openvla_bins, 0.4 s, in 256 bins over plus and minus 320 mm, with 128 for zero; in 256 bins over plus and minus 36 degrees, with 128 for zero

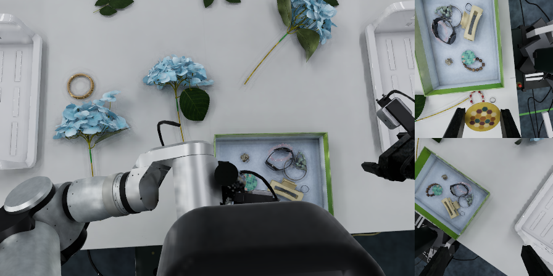R 346 29 798, -25 -3 97, 78 -60 18, 87. L 32 117 855, 21 21 96, -11 98 -19, 41. Camera 1055, 0 -18 -98

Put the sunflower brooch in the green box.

128 128 128 128 128 128 255 131 128 134 127 128 126 83
